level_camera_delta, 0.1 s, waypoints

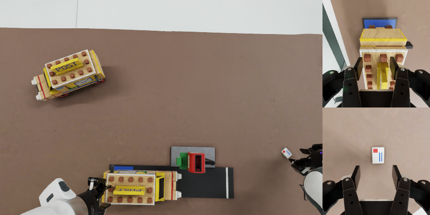R 541 805 -63, -1 100 4, 77 -2 63, 57. L -154 692 -174, 25 97 0, 2 0 100, 53. Camera 878, 2 99 15, 100 -2 0

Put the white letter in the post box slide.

R506526500495497498501 L499501499500500500501
